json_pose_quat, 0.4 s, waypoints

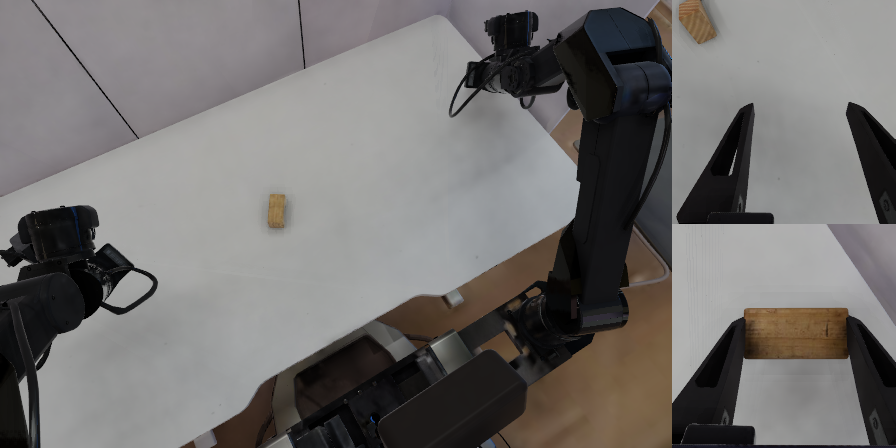R 462 -536 60, 56 -38 -74, -56 -83 0, 60. L 397 276 134, 47 18 -86, 34 -94 -1, 60. Camera 73 43 754, 33 -19 -92, -49 -87 0
{"right": {"position": [0.462, -0.536, 0.060], "rotation": [0.107, 0.892, -0.273, 0.345], "gripper": 0.060}, "left": {"position": [0.397, 0.276, 0.134], "rotation": [0.050, -0.951, -0.166, -0.255], "gripper": 0.060}}

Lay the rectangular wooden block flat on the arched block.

{"right": {"position": [0.443, -0.397, 0.071], "rotation": [0.024, 0.932, -0.058, 0.357], "gripper": 0.019}}
